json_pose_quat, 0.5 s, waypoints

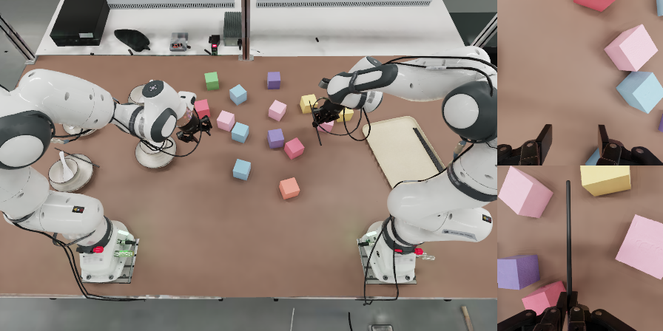R 466 -295 119, -5 37 -93, 9 -92 -37, 5. L 385 178 142, 13 -27 -95, 41 -86 30, 52. Camera -242 -7 1119, 45 0 -89, 0 -100 0
{"right": {"position": [0.466, -0.295, 0.119], "rotation": [0.188, -0.981, -0.051, 0.013], "gripper": 0.005}, "left": {"position": [0.385, 0.178, 0.142], "rotation": [0.150, 0.963, 0.220, 0.033], "gripper": 0.052}}

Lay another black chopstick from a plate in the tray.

{"right": {"position": [0.426, -0.462, 0.123], "rotation": [0.117, -0.989, -0.090, 0.011], "gripper": 0.000}, "left": {"position": [0.354, 0.330, 0.143], "rotation": [0.092, 0.935, 0.342, 0.032], "gripper": 0.046}}
